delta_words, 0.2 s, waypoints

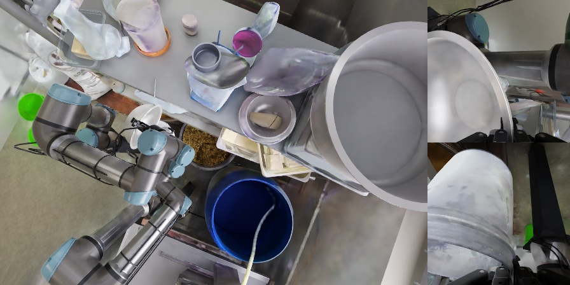R -357 996 91, -63 63 46, -52 11 -85, 7. L -334 736 156, -77 41 49, -35 -91 20, 5. Camera 1187, 0 100 9, 100 0 0

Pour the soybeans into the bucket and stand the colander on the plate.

R right 0 close 7 L right 8 near 6 tipaway 1 tipleft 2 close 5
